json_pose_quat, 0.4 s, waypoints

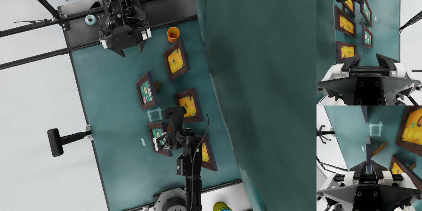R 41 -106 171, -35 2 -94, 94 -3 -35, 13. L 3 224 311, 0 -50 -86, -100 2 0, 51. Camera 36 2 940, 1 4 -100, 97 -26 0
{"right": {"position": [0.041, -0.106, 0.171], "rotation": [0.132, -0.706, -0.685, 0.122], "gripper": 0.013}, "left": {"position": [0.003, 0.224, 0.311], "rotation": [0.185, 0.677, -0.688, 0.185], "gripper": 0.051}}

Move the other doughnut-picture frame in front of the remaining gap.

{"right": {"position": [0.038, -0.107, 0.166], "rotation": [0.129, -0.703, -0.688, 0.127], "gripper": 0.000}, "left": {"position": [0.003, 0.223, 0.309], "rotation": [0.181, 0.677, -0.689, 0.183], "gripper": 0.052}}
